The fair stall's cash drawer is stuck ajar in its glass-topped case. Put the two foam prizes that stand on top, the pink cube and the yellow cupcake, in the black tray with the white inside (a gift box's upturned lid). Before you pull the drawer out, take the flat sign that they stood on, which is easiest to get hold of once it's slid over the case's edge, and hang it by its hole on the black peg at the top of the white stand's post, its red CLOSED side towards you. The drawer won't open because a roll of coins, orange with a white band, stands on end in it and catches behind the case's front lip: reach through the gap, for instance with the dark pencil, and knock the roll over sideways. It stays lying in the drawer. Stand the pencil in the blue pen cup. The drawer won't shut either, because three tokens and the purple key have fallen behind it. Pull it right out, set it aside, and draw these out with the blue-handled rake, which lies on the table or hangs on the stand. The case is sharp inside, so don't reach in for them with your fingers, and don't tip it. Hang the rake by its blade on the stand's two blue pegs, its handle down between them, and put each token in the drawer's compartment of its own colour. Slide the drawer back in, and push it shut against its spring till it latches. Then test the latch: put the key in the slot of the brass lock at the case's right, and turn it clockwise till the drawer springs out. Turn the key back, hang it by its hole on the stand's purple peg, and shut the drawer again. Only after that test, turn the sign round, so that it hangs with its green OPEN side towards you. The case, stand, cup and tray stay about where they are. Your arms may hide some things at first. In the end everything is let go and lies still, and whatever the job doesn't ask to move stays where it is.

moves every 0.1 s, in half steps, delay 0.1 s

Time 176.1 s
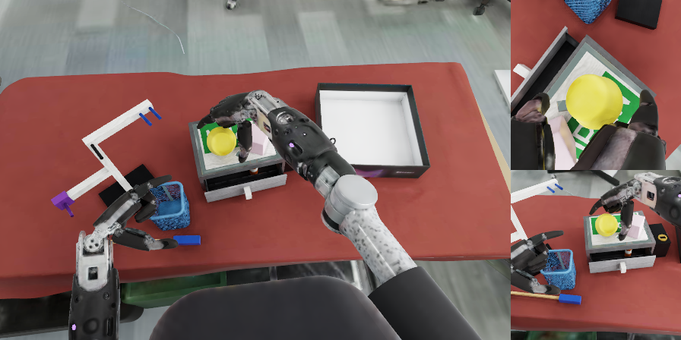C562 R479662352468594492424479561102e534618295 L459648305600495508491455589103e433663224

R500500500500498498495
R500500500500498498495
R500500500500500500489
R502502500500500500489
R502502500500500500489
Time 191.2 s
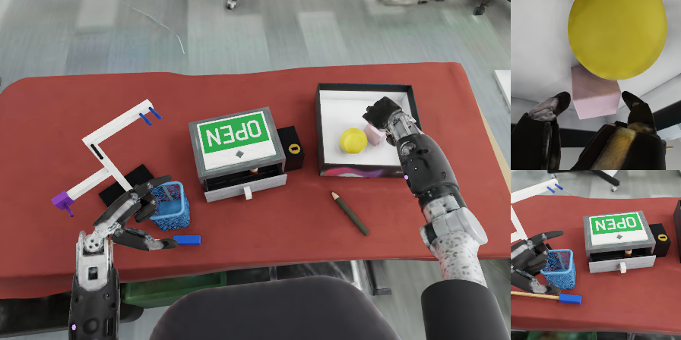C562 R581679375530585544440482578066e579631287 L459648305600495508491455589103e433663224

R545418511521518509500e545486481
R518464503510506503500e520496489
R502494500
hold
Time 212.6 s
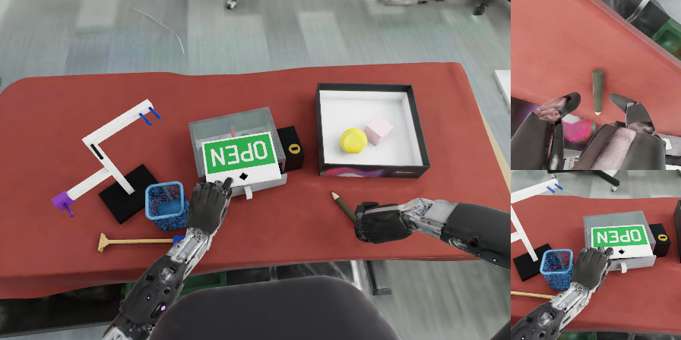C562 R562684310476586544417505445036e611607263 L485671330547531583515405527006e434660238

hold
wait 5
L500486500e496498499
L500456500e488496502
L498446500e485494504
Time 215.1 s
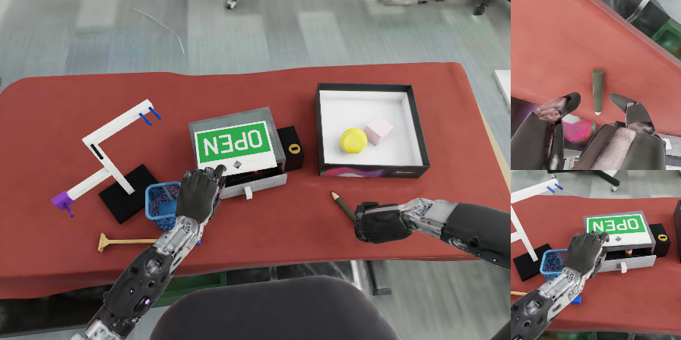C562 R562684310476586544417505445036e611607263 L481660332548533581512406532006e427656242

L471462516489500494498e458464526
L469458516487500494498e455458528
L470456514485502494498e453452527
L468454511483502495498e452446525
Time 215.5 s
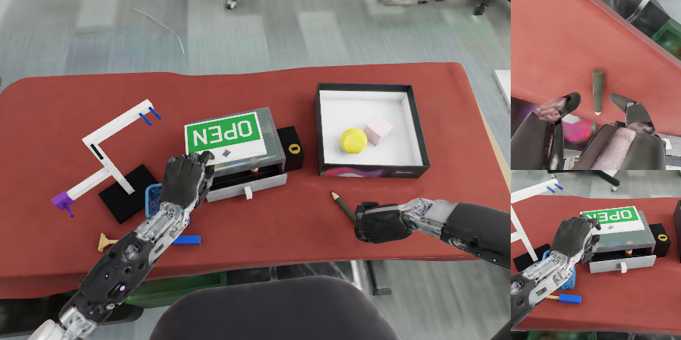C562 R562684310476586544417505445036e611607263 L476652335550539577506409541006e418648247

L466452509481500495498e452440523
L467450505479500495498e452434521
L467450501478500497498e455430517
L468448495476500496498e458428512
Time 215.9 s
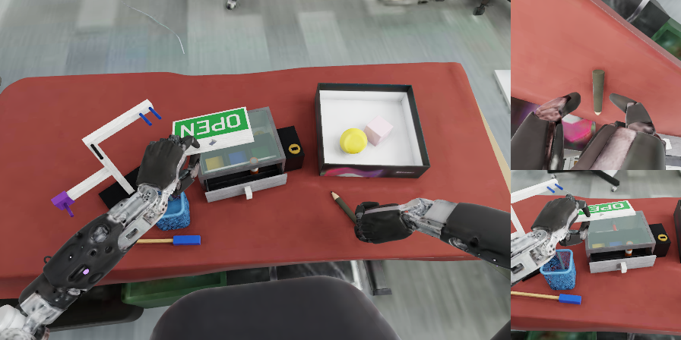C562 R562684310476586544417505445036e611607263 L469643336553548570502417556006e408636251

L469450489474498496498e461426506
L468450485474498498498e463424502
L469452481474498498498e466424497
L469454477474496496498e469426491
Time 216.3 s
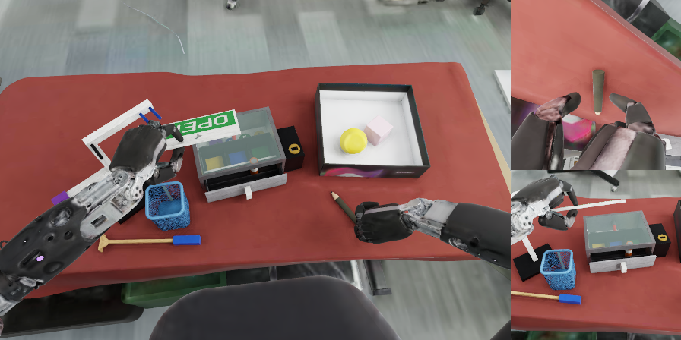C562 R562684310476586544417505445036e611607263 L463634333554560559499431572006e400620252

L472456473472494496498e474430486
L472458469474494496498e476434482
L477460466476494496498e481438479
L477464466476494496498e483442477
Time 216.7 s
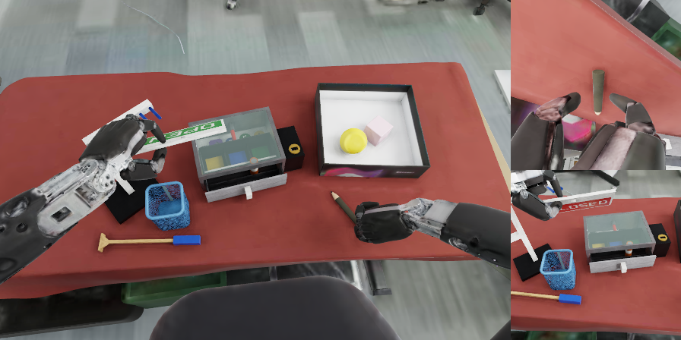C562 R562684310476586544417505445036e611607263 L457625327555569547494447585006e395606249

L481466467476494496498e488448476
L481470467478494497498e490456476
L486472470483494495498e491464476
L488478474486494496498e493470479
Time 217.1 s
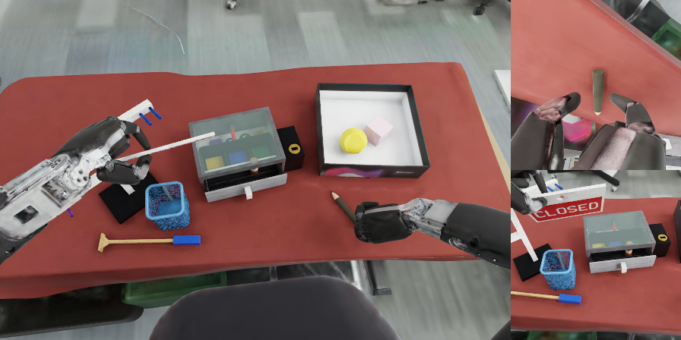C562 R562684310476586544417505445036e611607263 L454619320555575537488463592006e392596245

L491482478488496496498e495476483
L492488485490498497498e496482487
L495492491e497490491
L499496496e499496496
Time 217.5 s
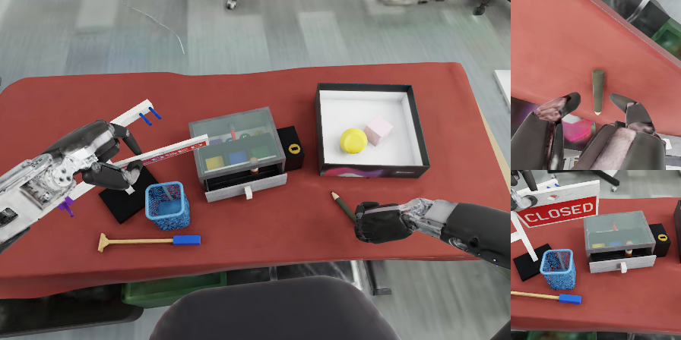C562 R562684310476586544417505445036e611607263 L452616316556576532485471595006e391592242

hold
hold
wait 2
L485508504490494497498e498500498
L446530510469478489498e498496490
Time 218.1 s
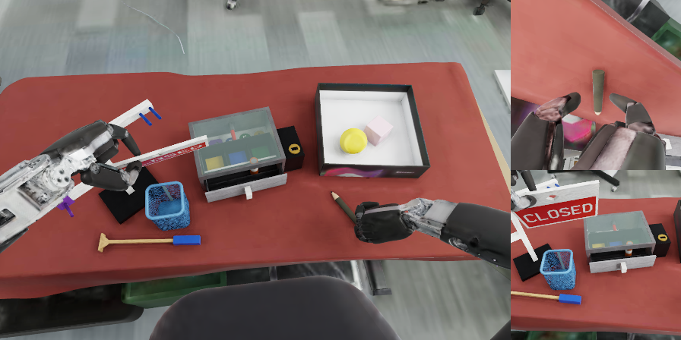C562 R562684310476586544417505445036e611607263 L452616315557576531485473595006e391591241

L401550511448462480498e493494481
L380552506443454473498e492492474
L387542499452456472498e493494477
L424526496469470481498e497496483
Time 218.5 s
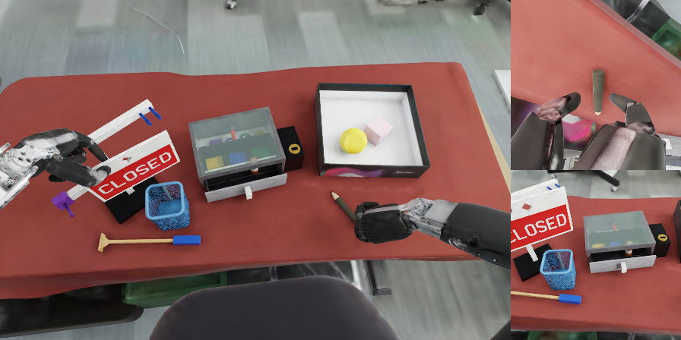C562 R562684310476586544417505445036e611607263 L433625316563575520460510591006e390590238

L466512497487486492498e499498494
L492504499
L496504499
L498504500
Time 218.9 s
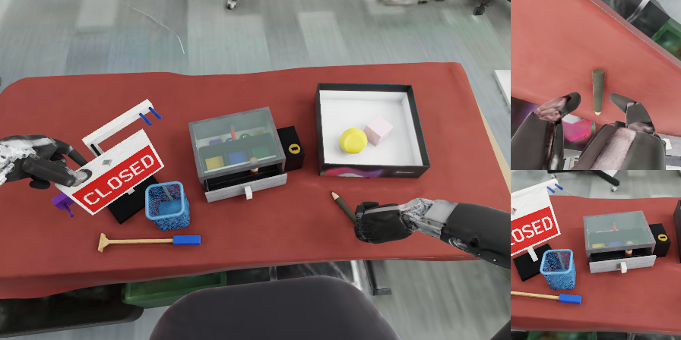C562 R562684310476586544417505445036e611607263 L426627316566573519452521585006e390590236

L498504500
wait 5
L485504518504498503498e503504509
L460512547509498507498e508508526
L458512550511498510498e510510530
L482502526505498505498e506504515
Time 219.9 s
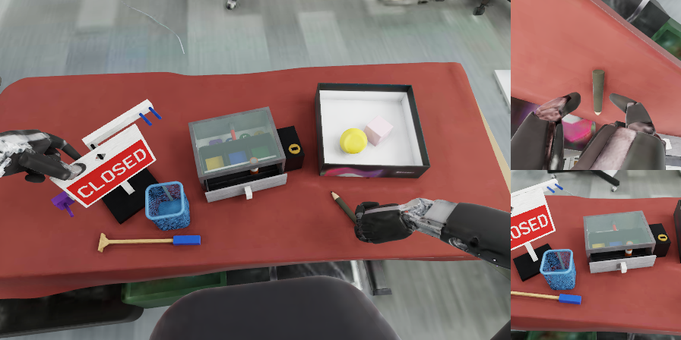C562 R562684310476586544417505445036e611607263 L421629322563575523450517585006e390591239

L499498506
L502496502
L502496502
L504496501
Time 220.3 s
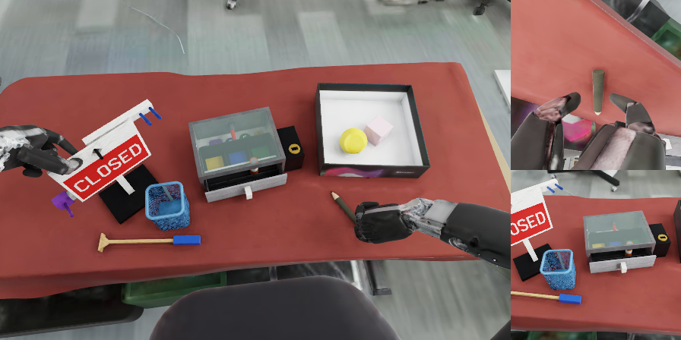C562 R562684310476586544417505445036e611607263 L419630324562575524449515584006e391591240

L502498500
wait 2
L502502500502502502533
L502504500502500502533
L500506498500500502518
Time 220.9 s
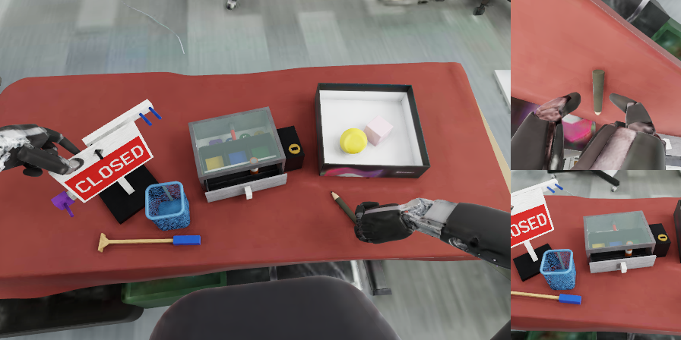C562 R562684310476586544417505445036e611607263 L419629324561575524449514585019e391591240

L500508498500500500505
L498508498
L500506498
hold
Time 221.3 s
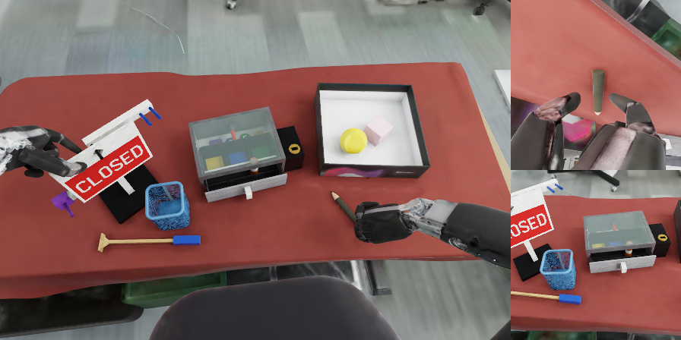C562 R562684310476586544417505445036e611607263 L420630324561575524449514585028e391591240

hold
hold
hold
hold
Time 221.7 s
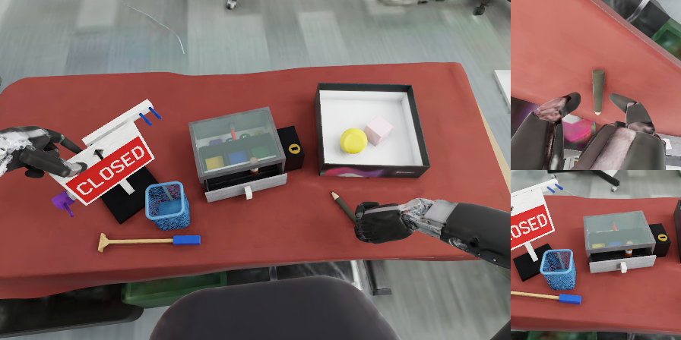C562 R562684310476586544417505445036e611607263 L420630323561575524449514585028e391591240

L488488496e499494494
L469464489e497482481
L463454488e495478479
L479472495e498488488
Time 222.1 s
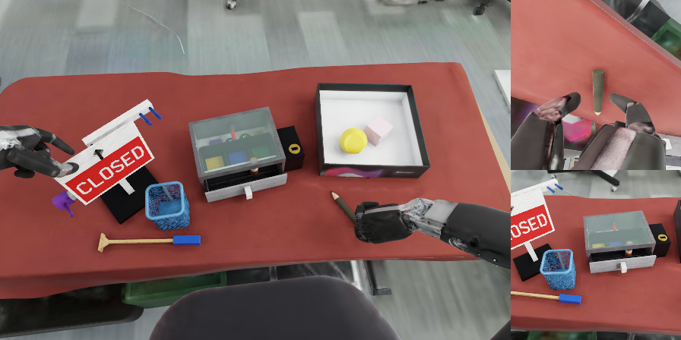C562 R562684310476586544417505445036e611607263 L416627322562575524450515585028e390590238

L494492501
hold
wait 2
R500510500e497506504
R500532498e495518507
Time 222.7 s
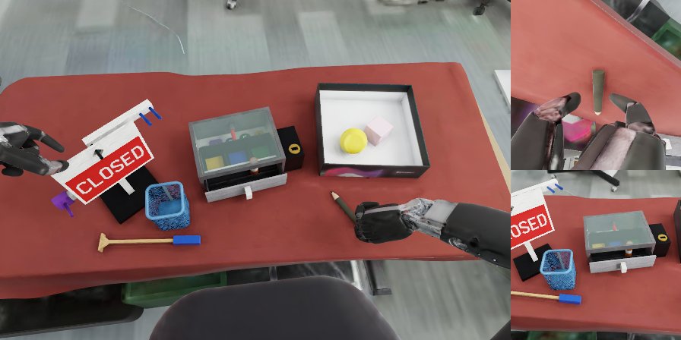C562 R562684310476586545417505445036e611608263 L415625321561575524449514585028e390589237

R501538494498498500500e495522507
R501520494e497512504
R500506498
hold
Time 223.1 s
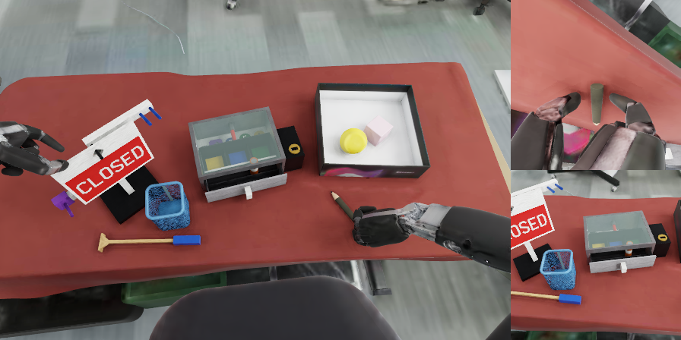C562 R562689309476587544417505444036e611610264 L415625322561575524449514585028e390589237

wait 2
Re500502500
R500506500e500504502
R500508500e498504502
R500506500e498504502
R500506500
